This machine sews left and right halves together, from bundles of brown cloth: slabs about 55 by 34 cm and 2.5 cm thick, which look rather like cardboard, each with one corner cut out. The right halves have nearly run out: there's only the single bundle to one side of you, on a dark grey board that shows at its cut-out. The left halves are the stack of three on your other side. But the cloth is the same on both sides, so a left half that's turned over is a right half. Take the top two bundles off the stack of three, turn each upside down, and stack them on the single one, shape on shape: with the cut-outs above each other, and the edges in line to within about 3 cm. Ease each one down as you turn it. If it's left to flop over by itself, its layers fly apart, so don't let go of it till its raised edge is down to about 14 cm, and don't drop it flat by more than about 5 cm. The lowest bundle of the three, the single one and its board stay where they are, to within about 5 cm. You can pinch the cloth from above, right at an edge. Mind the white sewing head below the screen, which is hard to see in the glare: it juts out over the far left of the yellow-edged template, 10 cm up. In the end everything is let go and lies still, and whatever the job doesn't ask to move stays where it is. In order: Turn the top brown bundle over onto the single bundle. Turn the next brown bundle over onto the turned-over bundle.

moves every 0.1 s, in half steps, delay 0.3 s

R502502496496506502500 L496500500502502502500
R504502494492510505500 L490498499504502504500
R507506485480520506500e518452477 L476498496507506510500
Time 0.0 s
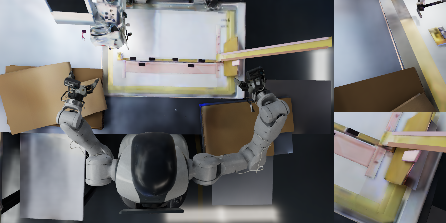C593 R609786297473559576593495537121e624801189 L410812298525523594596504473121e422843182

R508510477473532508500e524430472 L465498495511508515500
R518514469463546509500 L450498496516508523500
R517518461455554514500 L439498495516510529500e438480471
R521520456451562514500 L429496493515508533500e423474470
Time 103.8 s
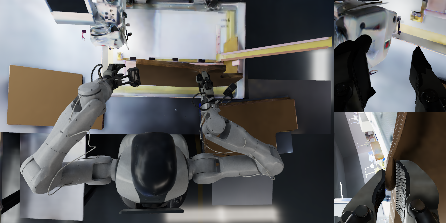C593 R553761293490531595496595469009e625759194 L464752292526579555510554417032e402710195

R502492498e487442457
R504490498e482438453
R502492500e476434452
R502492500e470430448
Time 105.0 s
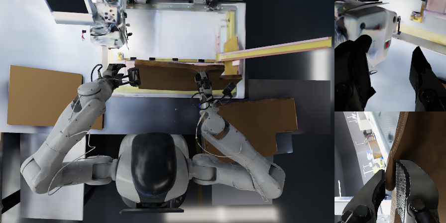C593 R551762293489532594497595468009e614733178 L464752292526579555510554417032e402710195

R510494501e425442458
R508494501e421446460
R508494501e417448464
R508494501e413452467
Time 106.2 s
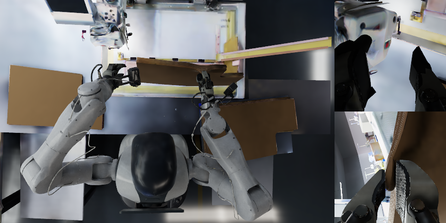C593 R553761293490531595496595469009e589714165 L464752292526579555510554417032e402710195

hold
hold
hold
hold
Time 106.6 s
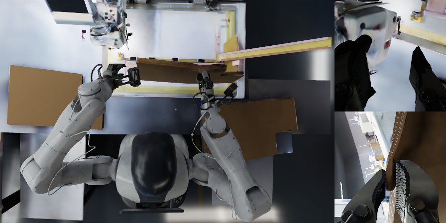C593 R553761293490531595496595469009e587714165 L464752292526579555510554417032e402710195

hold
hold
hold
hold
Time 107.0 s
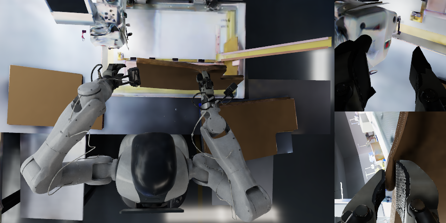C593 R553761293490531595496595469009e587714165 L464752292526579555510554417032e402710195

hold
hold
hold
hold
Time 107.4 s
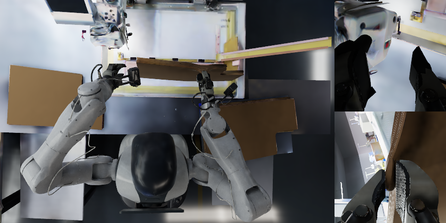C593 R553761293490531595496595469009e587714165 L464752292526579555510554417032e402710195

hold
hold
hold
hold
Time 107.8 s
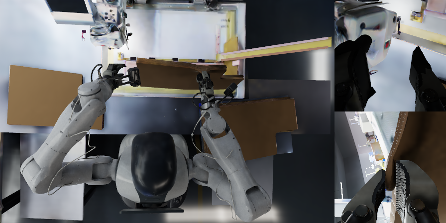C593 R553761293490531595496595469009e587714165 L464752292526579555510554417032e402710195

hold
hold
hold
hold
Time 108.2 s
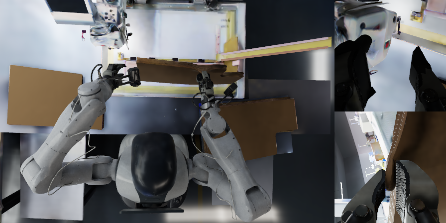C593 R553761293490531595496595469009e587714165 L464752292526579555510554417032e402710195

hold
hold
hold
hold
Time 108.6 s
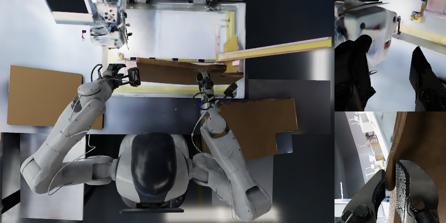C593 R553761293490531595496595469009e587714165 L464752292526579555510554417032e402710195

hold
hold
R508500499502500500492
R516500499
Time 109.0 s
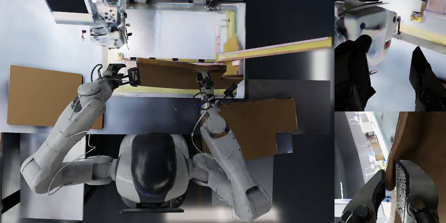C593 R553761293490531595496595469009e587714164 L464752292526579555510554417032e402710195

R538502493e545528486
R553502490e556538478
R577500486
R591498483498500504492
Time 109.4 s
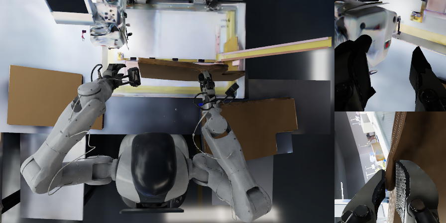C593 R556761292490530595497595470009e589715163 L464752292526579555510554417032e402710195

R621496481496502504492
R641492481496502502492
R665492481494500502492
R675494480492496503492
